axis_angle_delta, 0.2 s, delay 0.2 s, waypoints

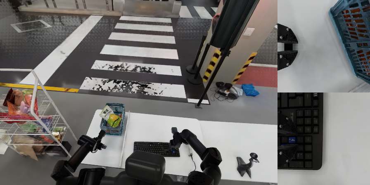R 431 -273 35, 3 0 -100, 5 -100 0, 20. L 420 376 20, 32 -15 -94, -41 -91 0, 15. Camera -101 31 1332, 69 3 -72, 6 -100 2

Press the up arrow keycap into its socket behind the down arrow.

right position: 0.0 0.0 0.4; rotation: -0.03 -0.97 0.26 0.1; gripper: 0.3
left position: 0.1 0.0 0.1; rotation: 0.10 0.20 0.98 0.5; gripper: 0.6
